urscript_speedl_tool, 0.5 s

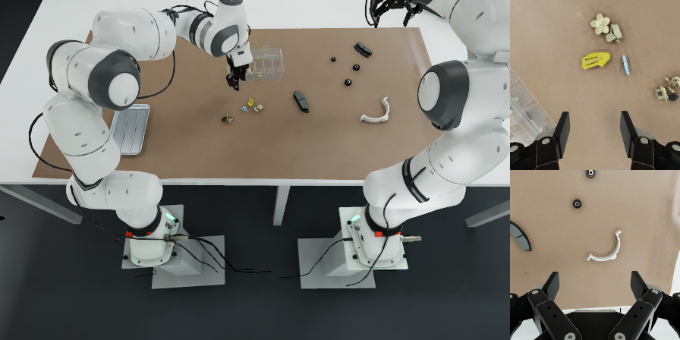R 418 650 819, 6 100 -6, 100 -6 -4, 87. L -77 891 808, 0 100 -1, -44 -1 -90, 54. Camera 987, -2 90 43, 100 2 0

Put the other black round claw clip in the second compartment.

speedl(in_tool([0.000, 0.000, 0.000, 0.00, 0.00, 0.00]), a=5) # right
rq_move(0) # right
speedl(in_tool([0.000, 0.107, 0.001, 0.00, 0.00, -0.72]), a=5) # left
rq_move(97) # left
